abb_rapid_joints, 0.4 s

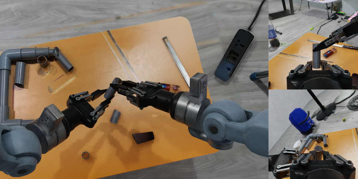R joints -15 44 -66 96 92 10 -4, 424 45 140, 44 81 -39, 52 -58 -63, 22. L joints -26 -51 124 -107 -75 -32 -28, 406 66 114, 55 -62 -56, -75 -66 -1, 23. Camera 130 11 1084, 28 -1 -96, -4 -100 0
T_ROB_R: MoveAbsJ [-14.5,43.6,-66.1,96.2,91.9,9.6,-4.3], vmax, fine, tool0;
T_ROB_R: g_MoveTo 21.9;
T_ROB_L: MoveAbsJ [-26.2,-51.2,124.2,-106.6,-75.4,-32.0,-27.7], vmax, fine, tool0;
T_ROB_L: g_MoveTo 23.3;

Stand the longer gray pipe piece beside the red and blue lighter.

T_ROB_R: MoveAbsJ [-12.2,42.7,-68.2,102.7,77.6,9.1,11.9], vmax, fine, tool0;
T_ROB_R: g_MoveTo 0.0;
T_ROB_L: MoveAbsJ [-9.5,-49.1,113.6,-94.2,-60.0,-46.4,-30.0], vmax, fine, tool0;
T_ROB_L: g_MoveTo 0.0;
